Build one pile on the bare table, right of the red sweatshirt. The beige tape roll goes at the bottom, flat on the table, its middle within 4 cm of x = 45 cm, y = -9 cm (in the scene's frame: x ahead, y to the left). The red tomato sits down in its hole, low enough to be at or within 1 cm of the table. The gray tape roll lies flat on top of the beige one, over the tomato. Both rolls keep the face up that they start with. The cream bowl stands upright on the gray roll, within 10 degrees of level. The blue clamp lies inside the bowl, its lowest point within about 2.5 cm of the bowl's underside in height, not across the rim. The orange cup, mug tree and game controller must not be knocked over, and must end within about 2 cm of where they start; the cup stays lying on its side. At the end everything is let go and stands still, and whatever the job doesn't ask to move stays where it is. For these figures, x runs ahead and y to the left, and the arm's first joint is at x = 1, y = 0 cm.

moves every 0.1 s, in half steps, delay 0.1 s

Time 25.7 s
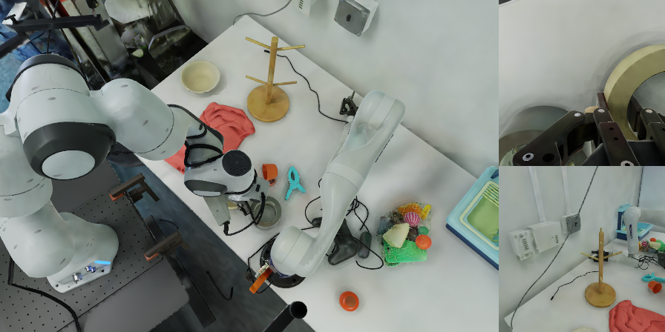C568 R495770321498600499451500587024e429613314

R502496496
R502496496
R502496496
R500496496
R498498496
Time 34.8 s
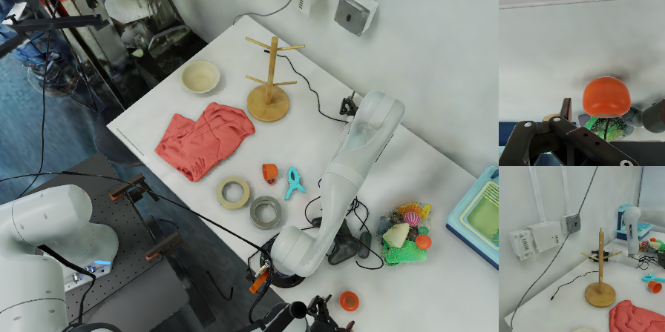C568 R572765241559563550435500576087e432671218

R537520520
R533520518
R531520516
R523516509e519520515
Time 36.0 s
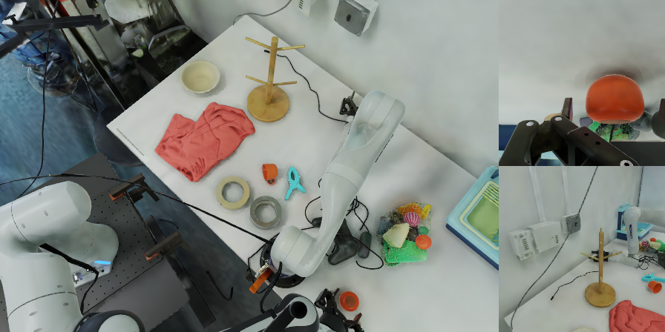C568 R579767245559563550435501576080e438674222

R504506502504502498460
R504506502504502498460
R504506500504502498460
R504506502504502498460
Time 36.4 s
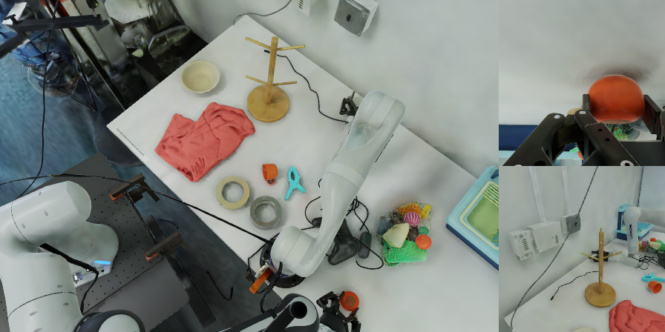C568 R579767245559563550436500577052e438674222

R504506502504502498460
R504506502502500498460
R502506500
R502506500
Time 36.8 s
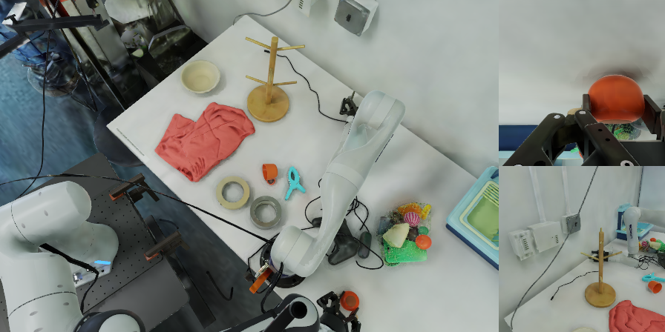C568 R579767245560563550436499577052e438674222

R502506500
R502506500
R496482498504500496490
R488456495504502494490
R459426488505504492490
R429398482507508490490
R386406479509514487490
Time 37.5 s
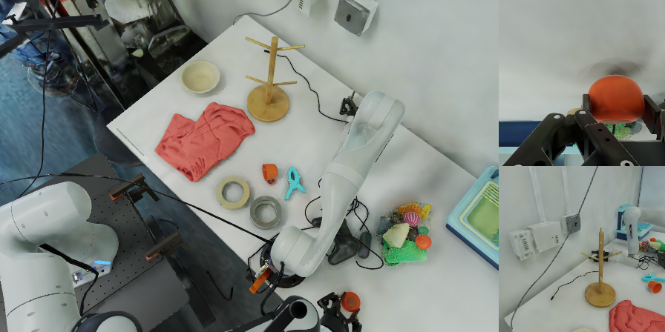C568 R578763244561561550437499578052e435672220

R352428479507518488490
R327456485509520487490
R315470493509522487490
R314466507509522491490
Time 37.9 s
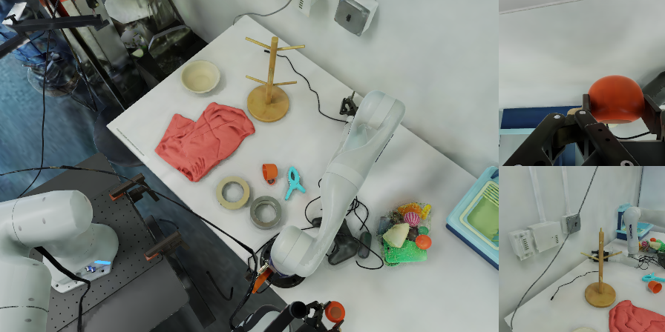C568 R561756237568557547445498583052e418666211

R319452517510522495490
R328434535510520505490
R333422546509518517490
R340408562506516534490
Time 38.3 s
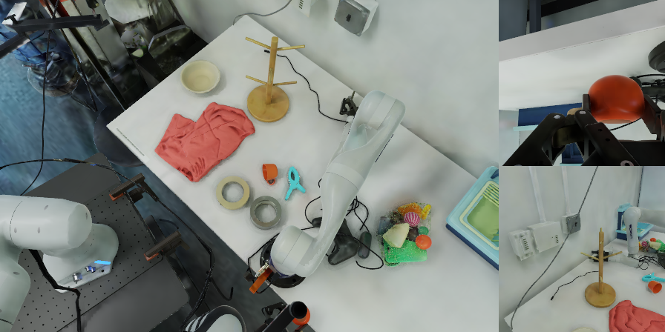C568 R537754237573553543454491588052e396662205

R342404574503514548490
R349408589498514560490
R348420600494514570490
R353444613491518575490
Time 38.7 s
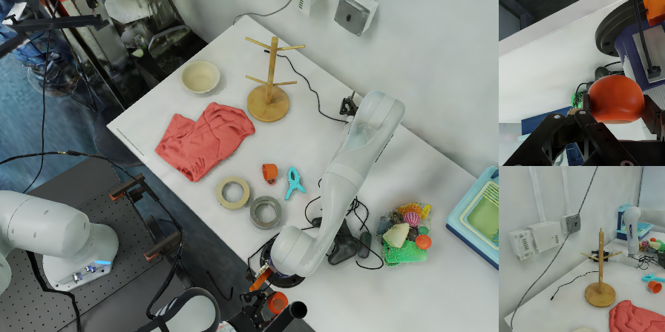C568 R520736248565563543464475590052e387634216

R355468613487522577490
R364500609480524573490
R376522600478526569490
R393542589476528562490e531398706
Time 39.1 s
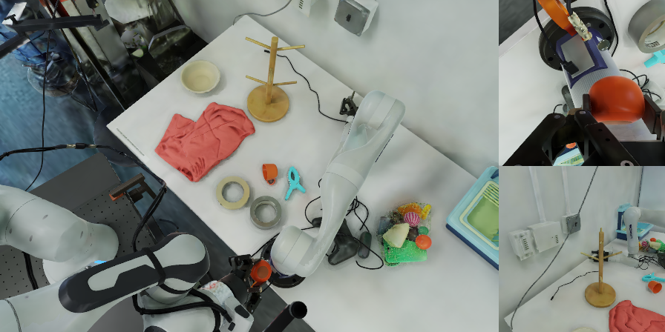C568 R510725266549578539477469592052e388608239

R409550580477530554490e531430680
R425554579477532548490
R435550580479532541490
R441550584478534537490
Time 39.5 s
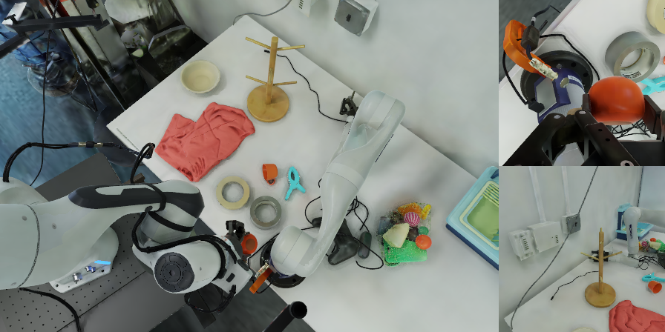C568 R502727283533591526496474596052e392597265

R445548588478536533490
R447548589478540527490
R453546589479542521490
R459546585479544515490
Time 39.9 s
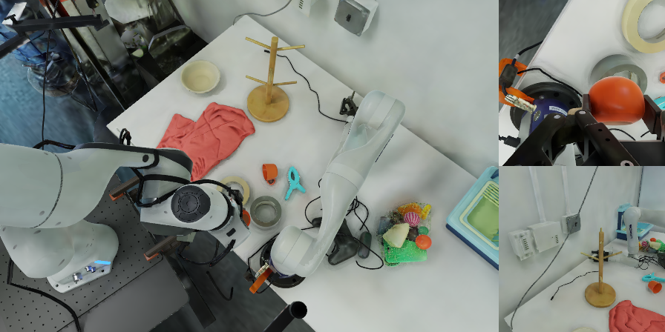C568 R497731301522597512515484598052e396595280

R465546582481544511490
R469546578480544505490
R472548574480544501490
R476552566482542497490
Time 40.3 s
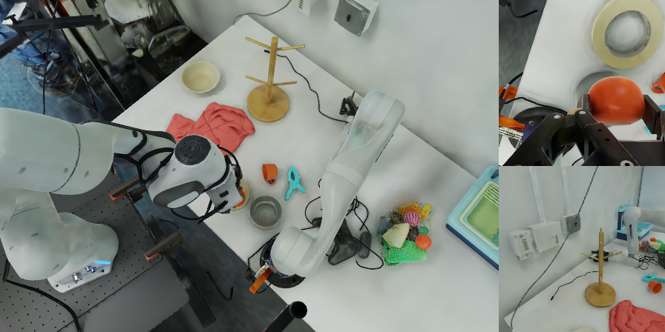C568 R493735317520598500534493594052e400595288

R478556559484540495490
R481560543488532495490
R482564533490526497490
R481564519490520499490
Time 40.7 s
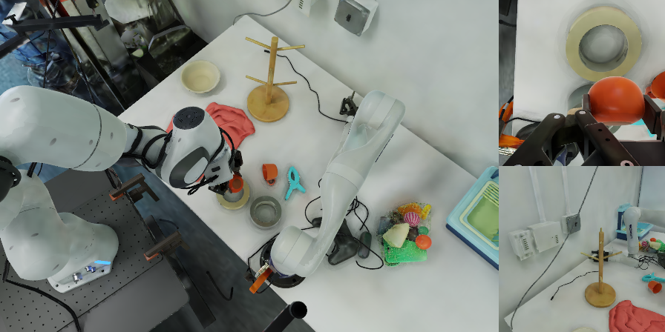C568 R492740329524597490550497587052e406597295

R483564509492514500490
R482558501494510502490
R482554495496506502490
R481548491
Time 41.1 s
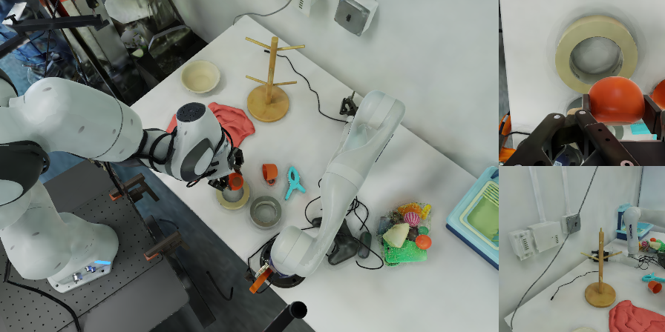C568 R492747332524596486556499583052e412600300

R481544491
R481536491
R482528493
R480520493
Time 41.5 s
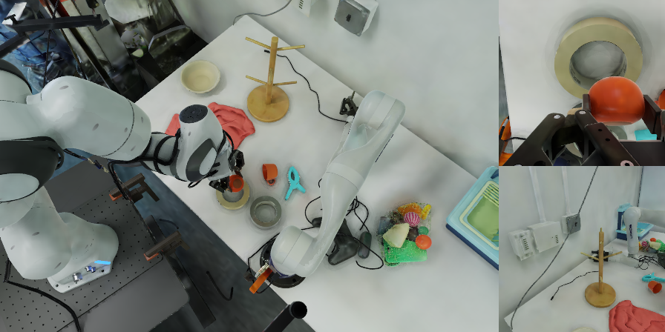C568 R492751332523596484556500583052e415602302

R480516493
R478516493
R477516491
R477516491
R477516491
R477516491
R477516491
R477516491
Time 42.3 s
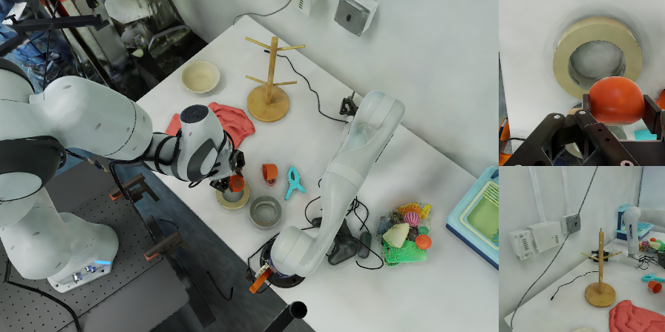C568 R493751332524596484556500583052e416602303

R475516491
R480512493
R486506495
R490500497
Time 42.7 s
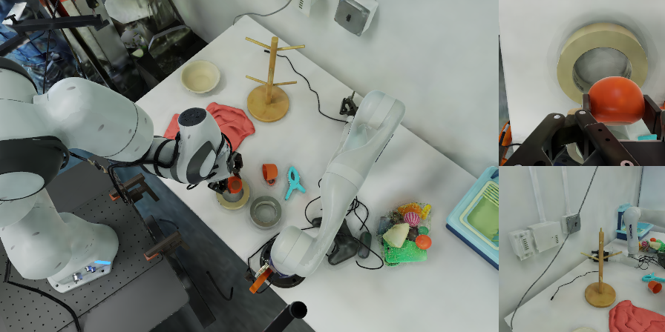C568 R491753332523596484556500583052e417602303

R492498497
R492498497
R492498497
R492498497
R492498497
R494498496
R496498496
R498496496
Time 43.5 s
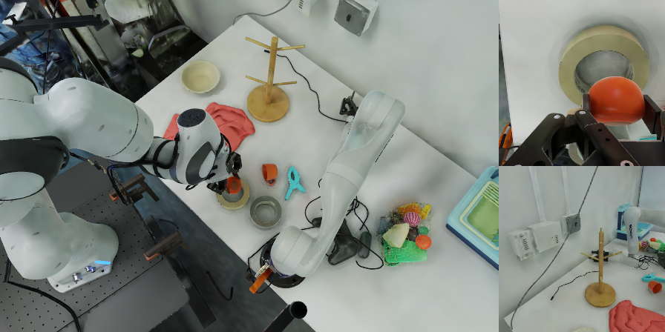C568 R490754331523596485556500583052e417602303

R498496498
R498496498
R498494498
R500494498
R500494498
R500494498
R500494498
R500494498
R502506494
R503518492
R503532490
R503542492
R504552496
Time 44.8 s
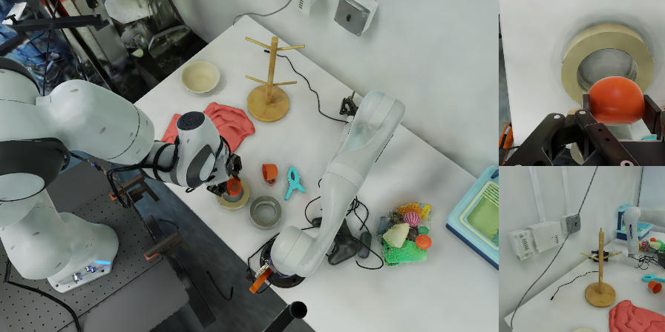C568 R490755330523596485556499583052e418603303

R504556500
R508552505
R513546509
R515534509
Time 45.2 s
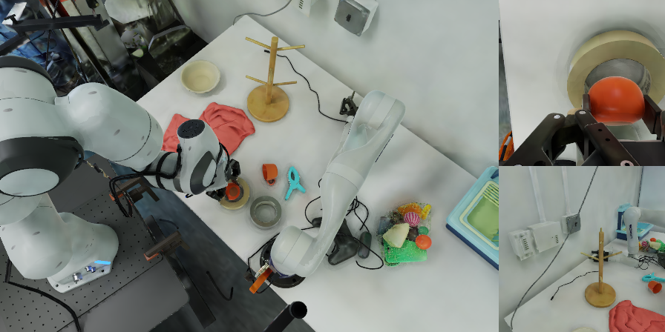C568 R489761328522596486557499582052e421605306

R517524509
R514516507
R514512507
R512512507
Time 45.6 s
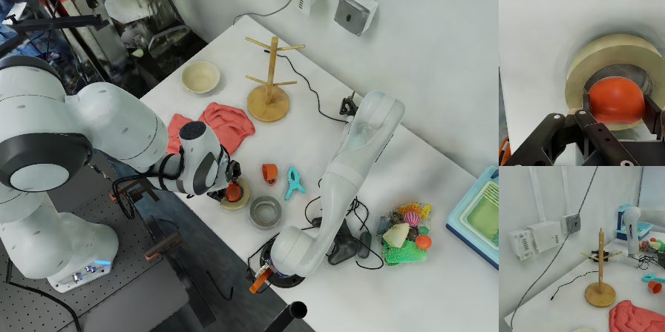C568 R489763329522596485557499582052e424607308

R512512507
R512512507
R512512507
R512512507
R510510505
R508508503
R504504502
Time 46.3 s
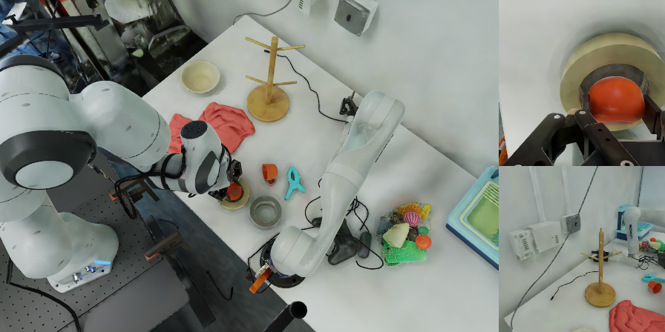C568 R490764330523596485557500582052e424608309

hold
hold
hold
hold
R500500500500500500522
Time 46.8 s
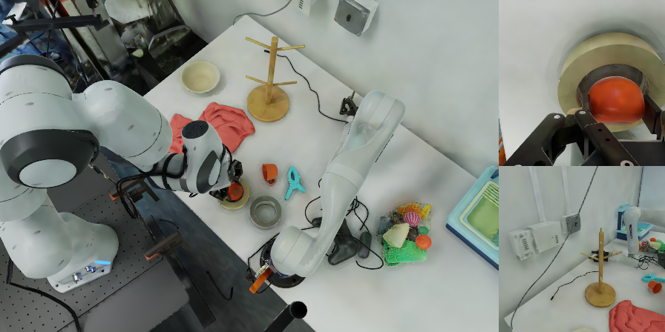C568 R491765330523596485557500583052e425608309

R500500500500500500522
R500500500500500500522
R500500500500500500517
R500500500500500500508
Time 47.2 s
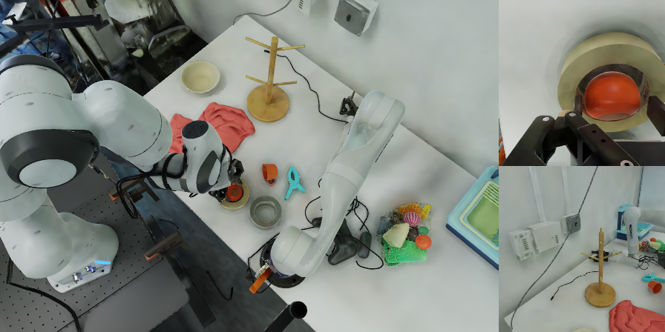C568 R491765330523596485557500583071e425608309

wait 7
R500474500
R500448500
R506406498500498502500
R509370491498496506500
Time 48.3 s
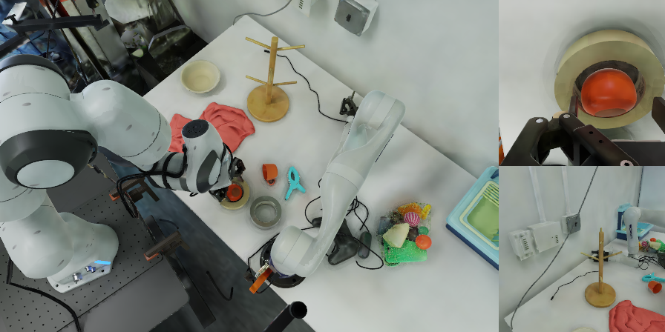C568 R492763331524596486557499582075e423607308

R530390474501488514490
R548422461503478522490
R575466447506472528479
R599500446508468532488
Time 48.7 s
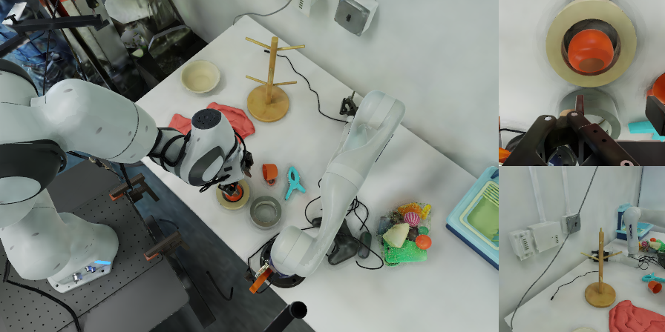C568 R500748329520597489552499585064e418602302

R604524462510466533489
R601544480512464533500
R578552499512470529500
R557552511514476525500
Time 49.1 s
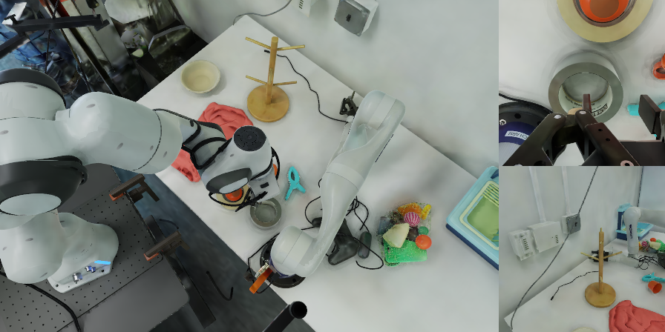C568 R515749321509599495539501592052e426606299

R531538516511484519500
R511522517509490513500
R499508514507494512500
R491500513505496510500
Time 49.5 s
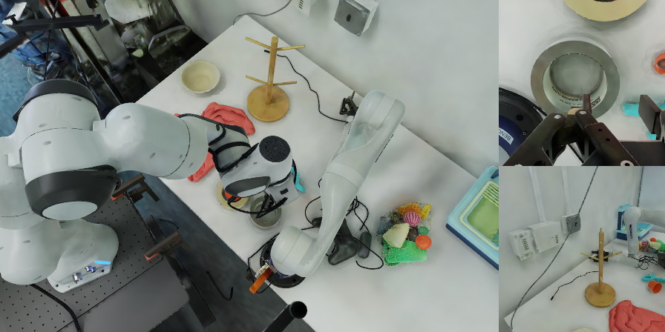C568 R522755321504600498532501595052e435612299

R489496511505498510500
R488496507505498510500
R488496507505498510500
R488498507504498508500
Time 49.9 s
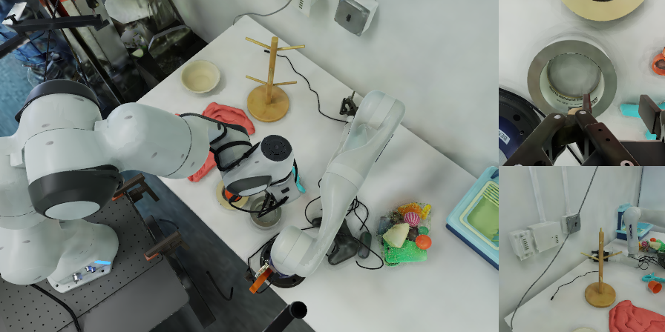C568 R522755322503600498532501595052e435613299

R488498507504498508500
R488498507504498508500
R488498507504498508500
R488498507504498508500
R488498507504498508500
R490498505504498508500
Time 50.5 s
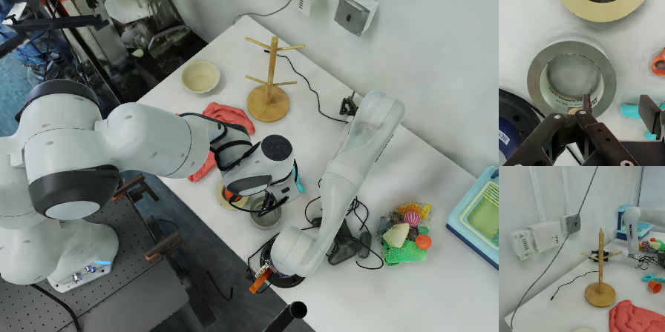C568 R522755322503600498532501595052e435613299

R494498502504498506500
R496498498
hold
hold
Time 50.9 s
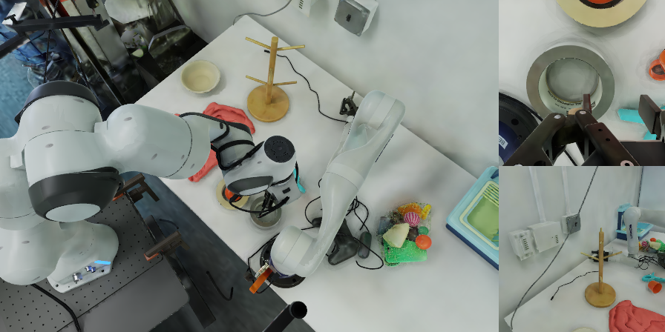C568 R521755323500600500531500595052e436613299

hold
hold
hold
hold
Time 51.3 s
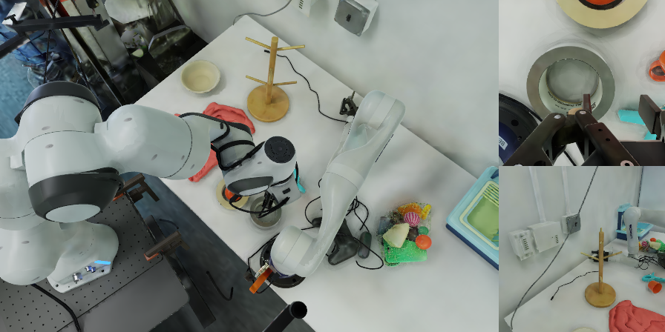C568 R521755323500600500531500595052e436613298

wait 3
R500512500
R498524498
R498538498
R500548498
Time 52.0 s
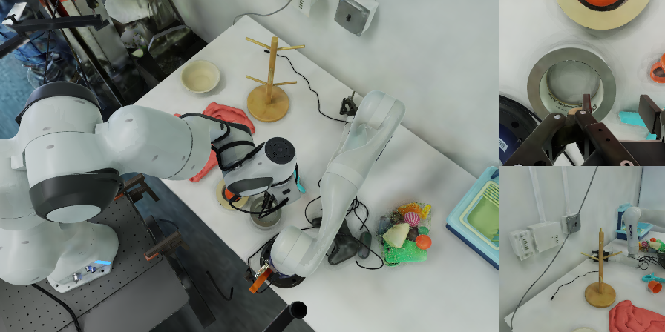C568 R520756323499600500531500595052e436613298

R504552500
R510554499
R514548501500500494500
R516544501500500494500
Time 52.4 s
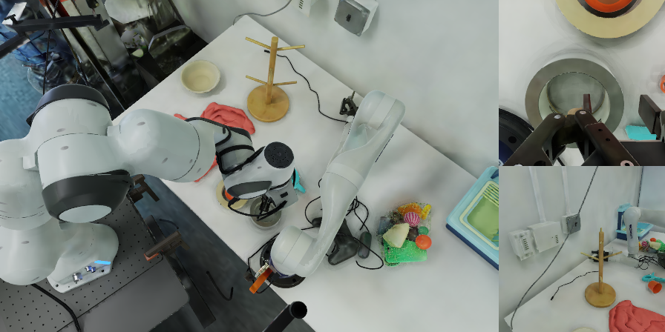C568 R519762322497600500531501595052e439616299

R516532501500500494500
R516520501500500494500
R516512501500500492500
R516508501500500492500
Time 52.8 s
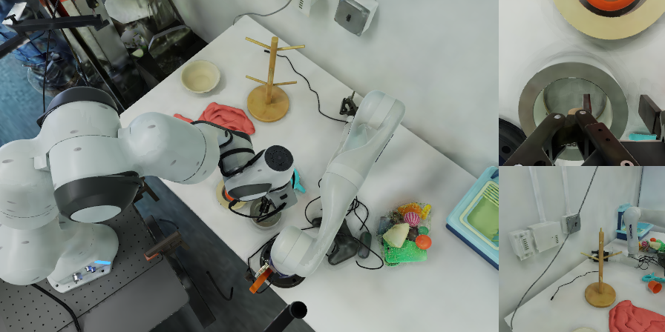C568 R519766322497600500531501595052e441618300

R514506501500500492500
R514508499500500494500
R512508499500500494460
R512508499500500494460
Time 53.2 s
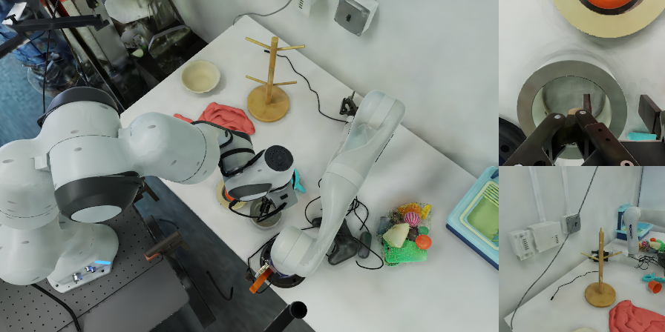C568 R519766323497600500531501595051e441618300

R512508499500500494460
R512508499500500494460
R512508499500500494469
R510508499500500494479
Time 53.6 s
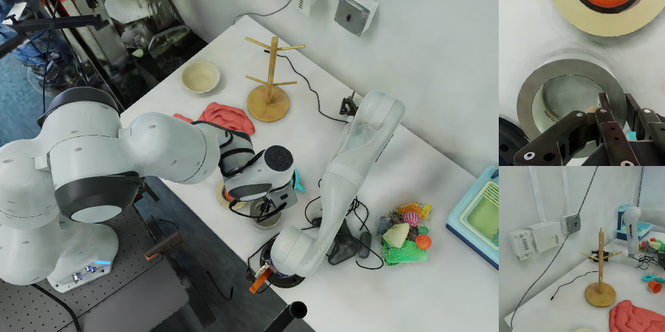C568 R520766323498600500531500595020e441618300

R504508500500500496480
R502508502498500498480
R500508502498500498480
R500508502
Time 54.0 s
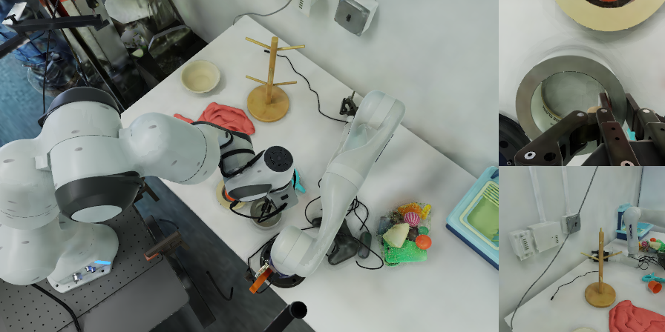C568 R520766322499600500531500595020e441618300

R502508502
R502508502
R502508502
R504486498494498494490
R506462494489496489490
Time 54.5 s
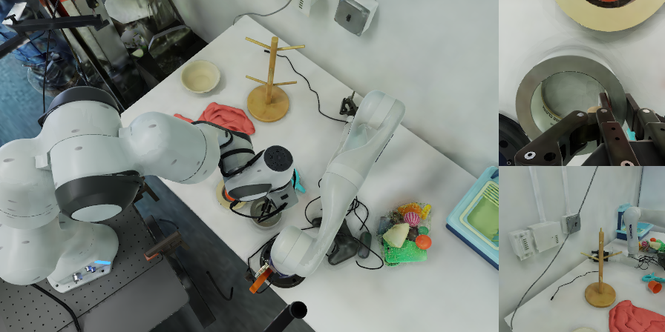C568 R520766322499600500531500595020e441618300

R499426490483484485490
R487392487477476481490
R452378497481456485490
R416376505486438493490
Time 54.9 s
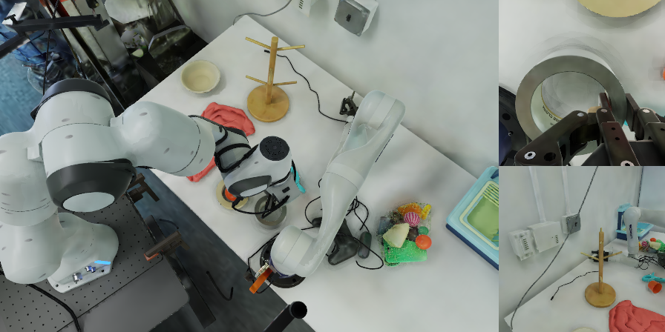C568 R523760322506600493521505598020e437615303

R381388517492426502490
R363400524495420510490
R350412535499418516490
R345418546501420518490
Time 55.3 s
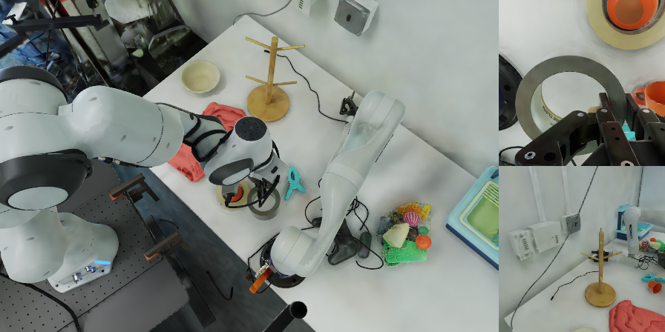C568 R512747328509599493485508599020e424605301

R345440548503420518490
R346458544505420516490
R373496528505436512490
R401528514504452508490
